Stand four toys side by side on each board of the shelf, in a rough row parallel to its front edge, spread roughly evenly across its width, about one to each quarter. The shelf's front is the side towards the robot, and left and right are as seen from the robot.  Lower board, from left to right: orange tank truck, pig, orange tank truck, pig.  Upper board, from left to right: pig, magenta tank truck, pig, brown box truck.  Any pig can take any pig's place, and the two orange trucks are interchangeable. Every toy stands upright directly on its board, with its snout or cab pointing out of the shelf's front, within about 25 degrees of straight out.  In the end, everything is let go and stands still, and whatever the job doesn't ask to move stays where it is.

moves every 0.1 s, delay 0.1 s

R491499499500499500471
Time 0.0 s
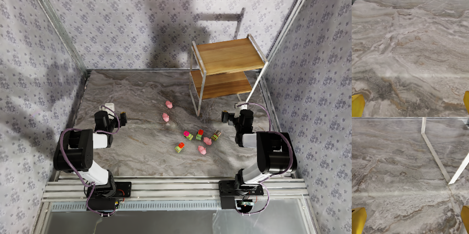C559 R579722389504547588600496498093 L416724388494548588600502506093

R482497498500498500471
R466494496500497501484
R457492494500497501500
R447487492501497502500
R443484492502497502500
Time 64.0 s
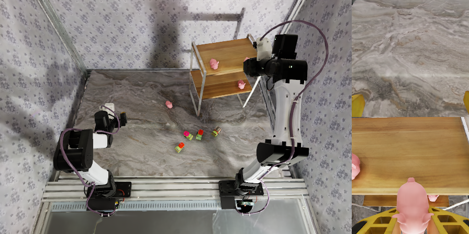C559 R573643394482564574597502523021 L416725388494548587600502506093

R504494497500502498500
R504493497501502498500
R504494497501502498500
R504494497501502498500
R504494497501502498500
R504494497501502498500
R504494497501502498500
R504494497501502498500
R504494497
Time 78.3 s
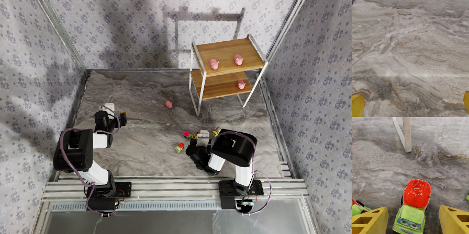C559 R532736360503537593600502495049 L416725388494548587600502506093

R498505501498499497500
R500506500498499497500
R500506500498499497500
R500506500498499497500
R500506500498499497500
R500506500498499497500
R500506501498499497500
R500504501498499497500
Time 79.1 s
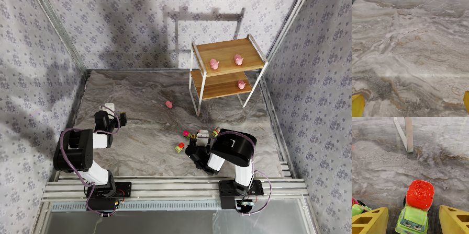C559 R531737360503537593600502496049 L416725388494548587600502506093

R500503501
hold
hold
hold
hold
hold
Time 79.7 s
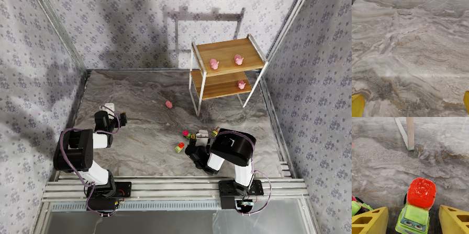C559 R531737360503538593600501497049 L416725388494548587600502506093

hold
hold
hold
hold
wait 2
R500499500501500500473
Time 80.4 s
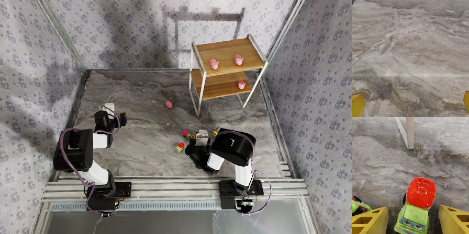C559 R531738360503538592600500497049 L416725388494548587600502506093

R500499500501500500473
R500499500501500501485
R500499500501500501490
R500499500501500501490
R500499500501500501490
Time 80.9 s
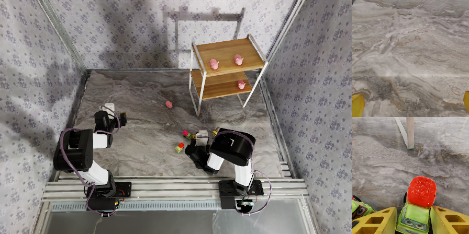C559 R531738360503538592600499497032 L416725388494548587600502506093

R501489499
R501480499
R505463504499498501490
R508450509498496501490
R516449518496492500490
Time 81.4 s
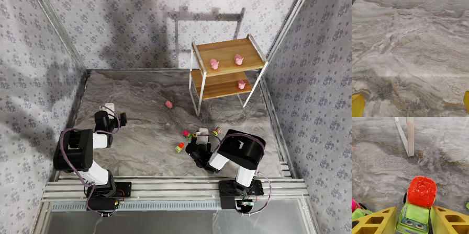C559 R532731361502538593600501497032 L416725388494548587600502506093

R519456524493487496490
R521460527492481493490
R517456527492475493490
R513448524497470495490
R509444521501466496490
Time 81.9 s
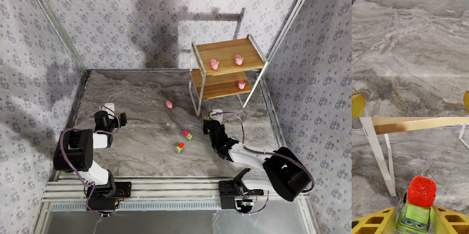C559 R545710375496542591600502504032 L416725388494548587600502506093

R507444518506465498490
R506444517510466500490
R498448518512469502490
R491450520513472503490
R482463516511477503490
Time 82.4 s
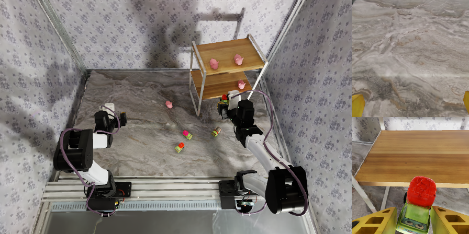C559 R558692386474538589596501528032 L416725388494548587600502506093

R480474510509482502490
R481479506509487502490
R486476508510491502490
R490474509511494502490
R492472507512495502490
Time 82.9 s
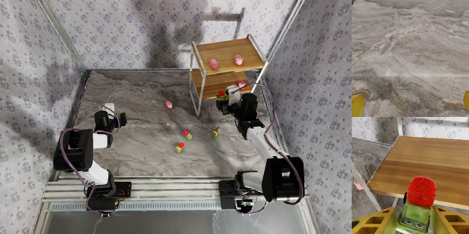C559 R554691389460537584591503542032 L416725388494548587600502506093

R493472506512496502490
R494472505511496502490
R495474504510497501490
R495475504510497501490
R495475504510497501490
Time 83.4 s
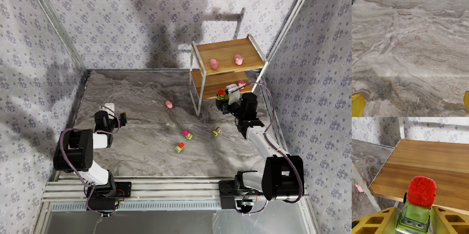C559 R553690390459536584590503543032 L416725388494548587600502506093

R495475504510497501490
R495475504510497502490
R495475504510497502490
R495475504509497502490
R495475504509497502490
R495476504509497502490
R495476504509497502490
R495477504509497501490
R495477504509498501490
R495477504509498501490
R495477504509498502490
R495477504509498502490
R495477504509498502490
R495477504509498501490
R495477504509498501490
R495478503508498501490
R496479503508498501490
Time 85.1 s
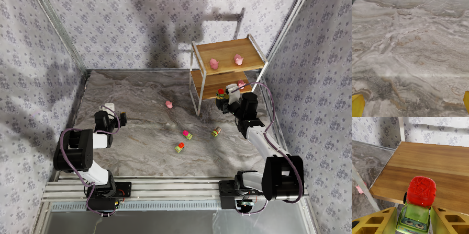C559 R553689390458534584590502544032 L416725388494548587600502506093

R496480503508498501490
R496480503508498501490
R495480502508498501490
R495481502507498501490
R496481502507498501490
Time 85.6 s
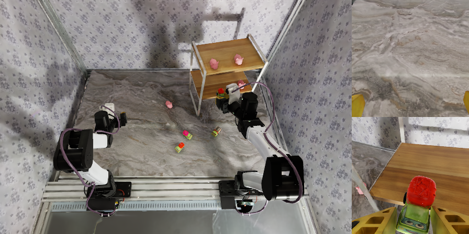C559 R553689391458534584590502544032 L416725388494548587600502506093

R496481502507498501490
R492483509507498501490
R487484516507498501490
R482487525507498502490
R478490530507499502490
R478493531506500501490
R481493529505501500490
R487490523505502501490
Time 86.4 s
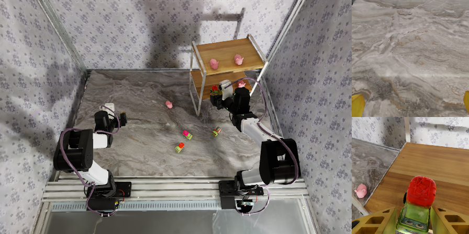C559 R547693399455536582588502548032 L416725388494548587600502506093

R491491518505503501490
R492494514504503501490
R492496512503502501490
R492495512503502501490
R494492511504502501490
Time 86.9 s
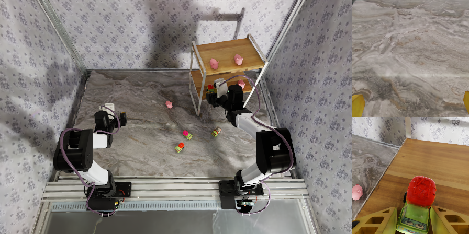C559 R543697403456539581588501547032 L416725388494548587600502506093

R495489509504502501490
R496492507504502502490
R496495506504502502490
R495498506503501502490
R495499505503501502490
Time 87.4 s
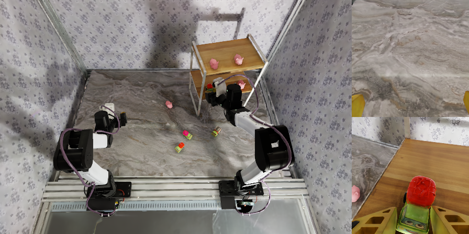C559 R543697405457539582589500546032 L416725388494548587600502506093

R496499504
R496499503
R496499502
R497499501
R497499501
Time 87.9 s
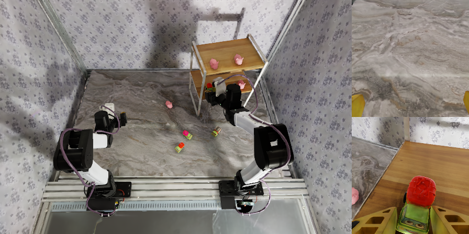C559 R542697406457537582589499547032 L416725388494548587600502506093

R497499501
R496499501
R496499501
R497499501
R498499501
R498499501
R498499501
R498499501
R498499500
R498499500
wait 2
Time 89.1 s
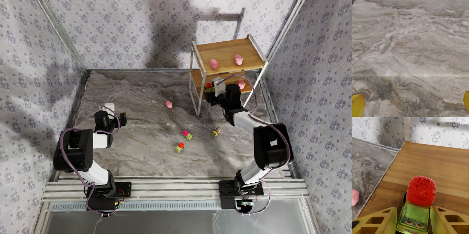C559 R542697406457537583589500546032 L416725388494548587600502506093

hold
R499499500500501500514
R499499500500501500508
R500499500501500500505
hold
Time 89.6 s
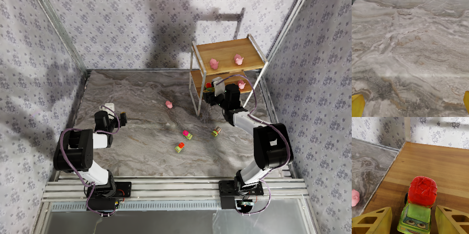C559 R541697406457537583589500546041 L416725388494548587600502506093

hold
hold
hold
R504493495
R507488489
R515481478
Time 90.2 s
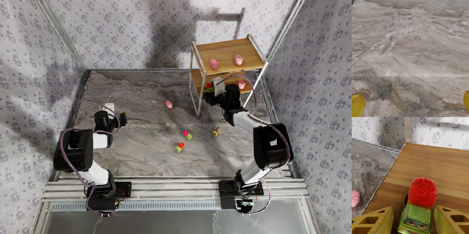C559 R541697406457536583589500546040 L416725388494548587600502506093

R522475466
R528480459498505499500
R526489457495508499500
R516510457490513498500
R512525459487519498500
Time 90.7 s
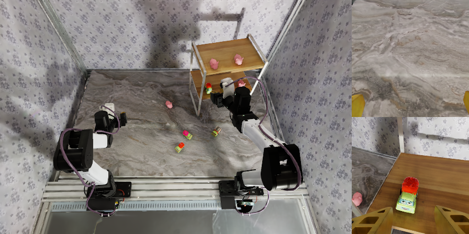C559 R549686396462532587592499540040 L416725388494548587600502506093

R507534462486524498500
R505536465487527499500
R510533470489530499500
R515531472490532499500
R517530474492534499500
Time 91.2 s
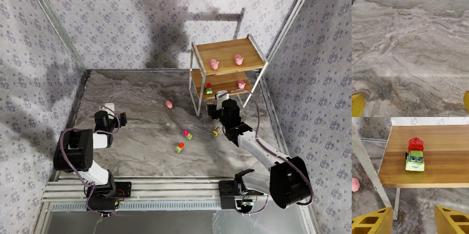C559 R546696384482544588598501519040 L416725388494548587600502506093

R518529474493534499500
R518532474493534499500
R520536474492535499500
R520535474493535499500
R518529474495534499500
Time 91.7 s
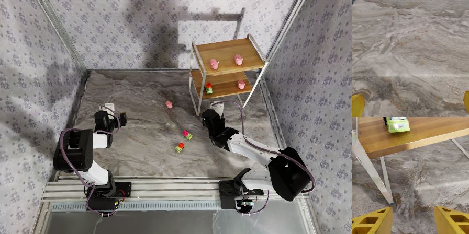C559 R545707375511551585599502486040 L416725388494548587600502506093

R516521476498533499500
R515516476499532499500
R516517475500530498500
R517517473499528496500
R517518470499526495500
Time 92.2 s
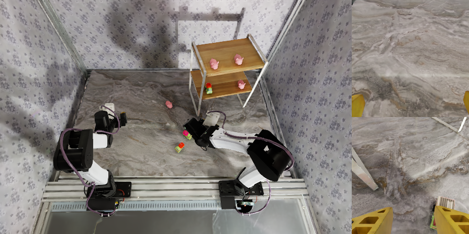C559 R543719368535557574589505454040 L416725388494548587600502506093

R517517469499525494500
R518512471500521493500
R519507474500517492500
R520498481500511492500
R518492487499507491500
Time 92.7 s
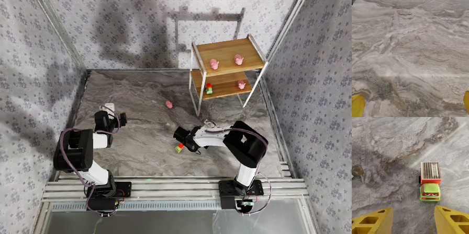C559 R543728360551559563574507434040 L416725388494548587600502506093

R516489491499503491500
R515489493498501490500
R514490493497500489500
R514490493497500489500
R515490493497500489500
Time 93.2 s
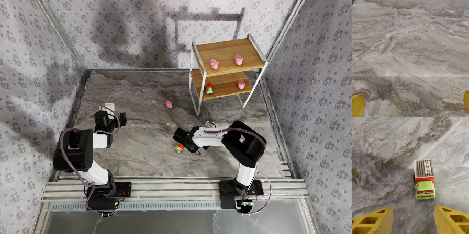C559 R544728360552559562571510430040 L416725388494548587600502506093

R514490493496500489500
R514490493496499488500
R514490493496499488500
R514490493496499489500
R514490493496499488500
R514490493496499488500
R514490493496499488500
R514490493496499489500
R514490493496499489500
R513491494497499489500
